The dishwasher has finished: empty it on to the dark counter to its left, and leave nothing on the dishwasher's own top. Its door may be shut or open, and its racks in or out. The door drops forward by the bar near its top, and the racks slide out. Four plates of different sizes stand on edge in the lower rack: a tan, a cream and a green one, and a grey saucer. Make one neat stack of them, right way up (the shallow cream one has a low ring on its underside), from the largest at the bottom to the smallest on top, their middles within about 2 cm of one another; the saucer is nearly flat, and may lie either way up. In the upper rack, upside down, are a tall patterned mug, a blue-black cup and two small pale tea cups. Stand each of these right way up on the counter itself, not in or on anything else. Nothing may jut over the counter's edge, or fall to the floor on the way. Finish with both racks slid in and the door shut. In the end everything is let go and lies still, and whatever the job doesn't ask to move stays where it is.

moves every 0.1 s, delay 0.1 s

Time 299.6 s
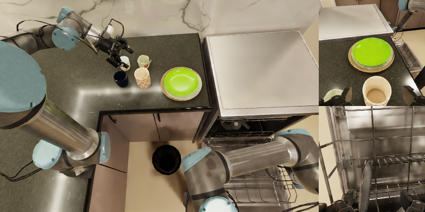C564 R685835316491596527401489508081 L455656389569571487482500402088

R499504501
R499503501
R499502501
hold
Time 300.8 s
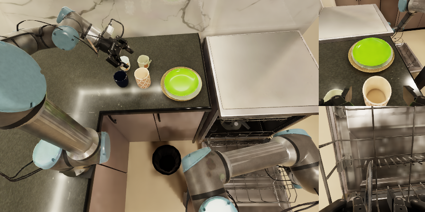C564 R684836316492596527401490508041 L455656389569571487482500402088

R500500500500500500460
R500500500500500500473
R500499500500500500486
R500500500500500500487
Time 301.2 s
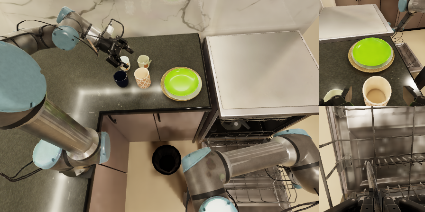C564 R684836316493596527401490508013 L455656389569571487482500402088

R499500500500500501487
hold
hold
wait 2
R499495500
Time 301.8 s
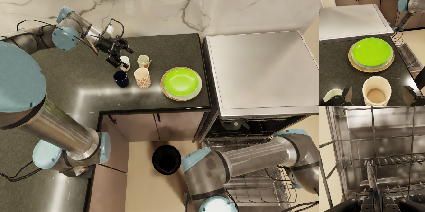C564 R684835316492596527401490508013 L455656389569571487482500402088

R499491500
R499485500
R500480500
R500477500
R500476500
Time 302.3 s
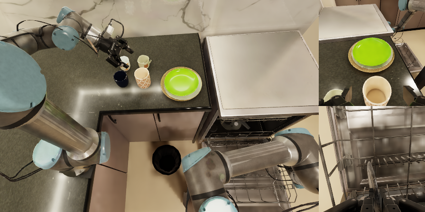C564 R684833316492596527401490508013 L455656389569571487482500402088

R500476500
R499476500
R499476500
R499475500
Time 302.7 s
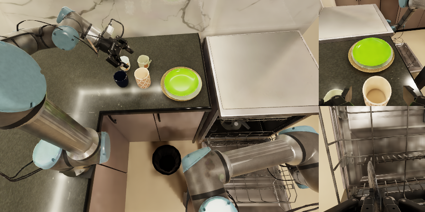C564 R685827316492596527401490508012 L455656389569571487482500402088

R499475500
R499474500
R500474500
R503477501500500499491
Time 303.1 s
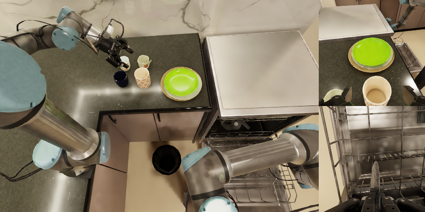C564 R684821316491596527401489508009 L455656389569571487482500402088

R502484501500500499492
R503489501500500499493
R504492501
R504494501
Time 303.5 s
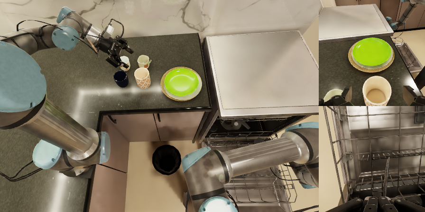C564 R683818316491596527401489508001 L455656389569571487482500402088

R500500500
R500500500
hold
hold
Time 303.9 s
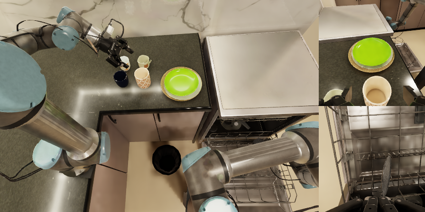C564 R684817316492596527401490508001 L455656389569571487482500402088

hold
hold
hold
R499502500500500503540
R498504499501500504540
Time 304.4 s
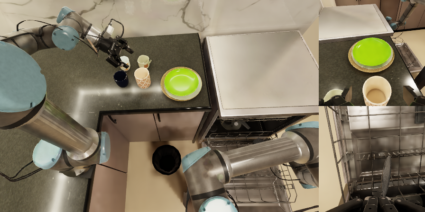C564 R684817316492596527401490508001 L455656389569571487482500402088

R496508499502500508540
R494511498503500511540
R493513497503500512527
R494511497503500510514
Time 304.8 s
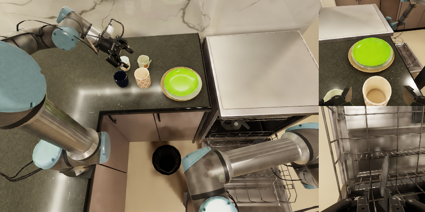C564 R683819316487595528401485507035 L455656389569571487482500402088

R494511497503499510500
R494511497503499510500
R494511497503499510500
R494510498503500509500
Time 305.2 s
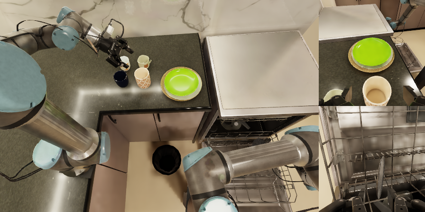C564 R682821315478593531403475506042 L455656389569571487482500402088

R494510498503500509500
R495509498502500508500
R495508498502500507500
R496507498502500506500
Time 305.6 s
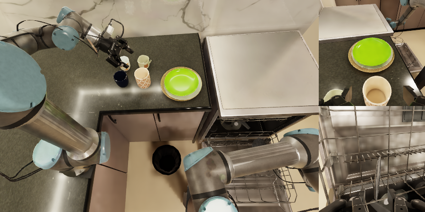C564 R681823315472591532405469505042 L455656389569571487482500402088

R496507498502500506500
R496506498502500505500
R497506498501500505500
R497506498501500505500
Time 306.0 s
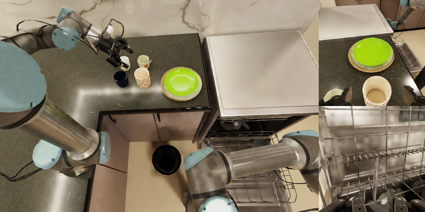C564 R680824315468588534407464505042 L455656389569571487482500402088

R497505498501500505500
R497505498501500504500
R497505498501500504500
R497505498501500504500
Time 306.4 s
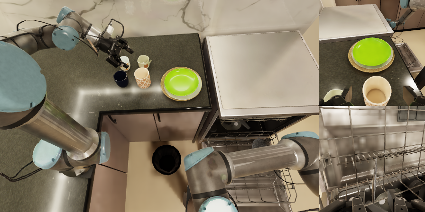C564 R679825315465587534408461505042 L455656389569571487482500402088

R497505498501500504500
R497505498501500504500
R497505499501500504500
R497505499502500504500
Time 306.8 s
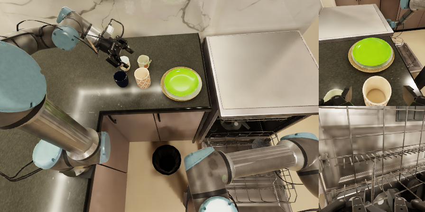C564 R679826315462586535409458504042 L455656389569571487482500402088

R497505499501500504500
R497504499501500503500
R498503499
R498502499
